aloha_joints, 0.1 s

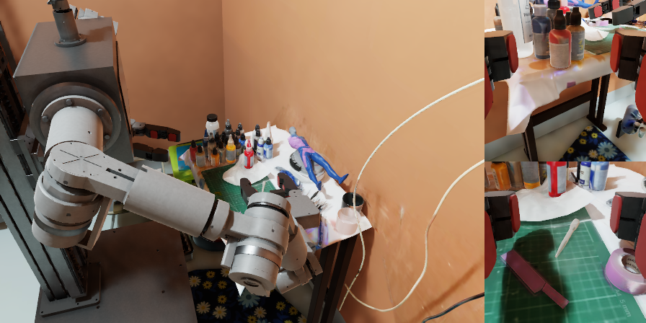R joints -26 69 119 51 53 66 -159, 470 -4 49, 7 95 -29, 100 -8 0, 106. L joints 117 42 -4 -75 125 91 -146, 198 279 56, 88 -47 -10, -47 -88 -5, 106. Camera 139 -895 884, 22 75 -62, 96 -27 0
[2.036, 0.727, -0.066, -1.316, 2.173, 1.586, -2.549, 1.00, -0.459, 1.209, 2.069, 0.885, 0.934, 1.144, -2.773, 1.00]

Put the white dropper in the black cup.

[2.014, 0.738, -0.026, -1.309, 2.156, 1.609, -2.536, 1.00, -0.461, 1.197, 2.077, 0.917, 0.955, 1.126, -2.800, 1.00]
